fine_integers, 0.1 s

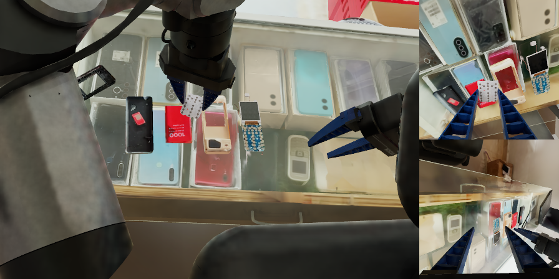R 319 -98 74, 0 67 -74, -1 74 67, 60. L 428 107 41, -2 -2 -100, -39 -92 3, 34. Camera -14 188 690, 49 -14 -86, -7 -99 12
31871,-9820,7353,-131,29260,11291,5953,42769,10722,4060,30527,-6120,-294,3360

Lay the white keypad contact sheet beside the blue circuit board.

31873,-9817,7370,-130,29266,11283,5962,42642,7507,4468,30662,-4934,-122,2916
